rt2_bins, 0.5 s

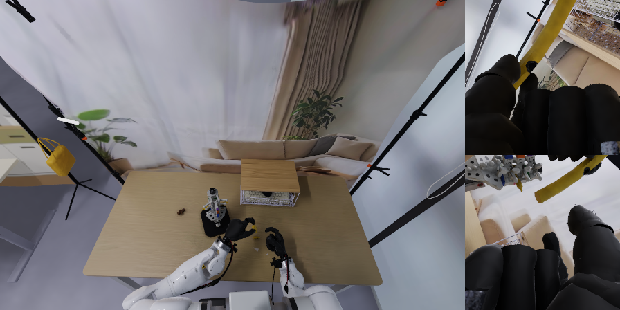R 366 -154 190, 32 51 80, -92 -3 39, 29, tips -1 -126 207, 10 -159 200, -20 -127 106, -7 -125 94, 13 -116 90. L 369 -77 287, -3 -100 -9, 94 -6 32, 14, tips -10 142 203, 5 157 195, -19 130 105, -5 128 94, 12 123 87. Camera -52 61 1270, 67 -4 -74, -5 -100 1

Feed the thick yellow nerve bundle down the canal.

0 129 127 129 127 127 127 171 128 128 128 128 128 128 128 128 128 128 128 128 128 128 128 127 135 134 67 163 143 255 128 128 128 128 128 128 128 128 128 128 128 128 128 128 128
